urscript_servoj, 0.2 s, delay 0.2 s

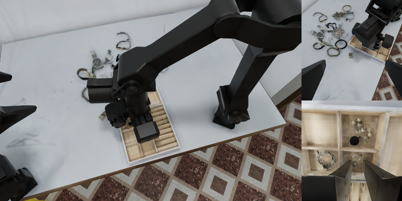R joints 26 97 55 -49 0 -18, 79 -50 18, 0 -1 -100, 100 2 0, 16. L joints 2 41 70 -75 3 2, 80 157 283, 30 -62 -73, -89 -45 1, 86. Camera -145 -10 555, 45 -15 -88, -32 -95 0
servoj([0.4536, 1.6897, 0.9613, -0.8502, 0.0036, -0.3098]) # right
rq_move(207) # right
servoj([0.0394, 0.7208, 1.2166, -1.3117, 0.0439, 0.0376]) # left
rq_move(0) # left

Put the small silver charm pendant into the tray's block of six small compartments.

servoj([0.4523, 1.6758, 0.9881, -0.8912, 0.0040, -0.3108]) # right
rq_move(199) # right
